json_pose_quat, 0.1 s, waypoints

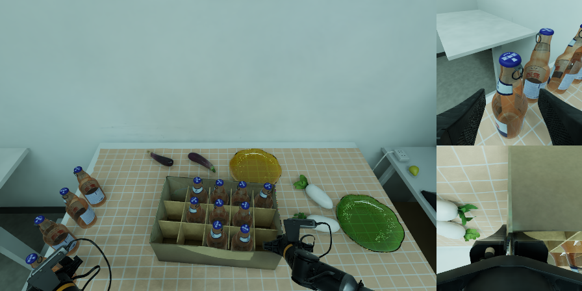R 270 -159 148, 63 -4 -77, 6 100 0, 4. L 167 534 190, 53 77 -35, 83 -56 0, 64. Camera -51 59 905, 70 -1 -71, -1 -100 1
{"right": {"position": [0.270, -0.159, 0.148], "rotation": [0.337, 0.029, 0.941, -0.010], "gripper": 0.004}, "left": {"position": [0.167, 0.534, 0.190], "rotation": [0.267, -0.727, -0.383, -0.503], "gripper": 0.064}}

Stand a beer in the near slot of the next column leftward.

{"right": {"position": [0.271, -0.159, 0.148], "rotation": [0.336, 0.029, 0.941, -0.013], "gripper": 0.000}, "left": {"position": [0.166, 0.534, 0.187], "rotation": [0.266, -0.729, -0.386, -0.499]}}
